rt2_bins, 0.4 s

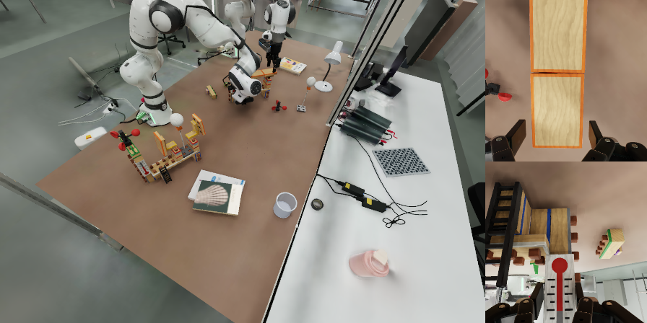R 323 -150 134, -66 55 -51, -64 -77 0, 42. L 486 67 204, -1 -1 -100, -77 64 0, 76. Camera 865 -1173 860, -23 55 -80, 89 46 6

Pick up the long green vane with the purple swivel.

0 128 128 128 128 128 128 115 128 128 127 128 128 128 36
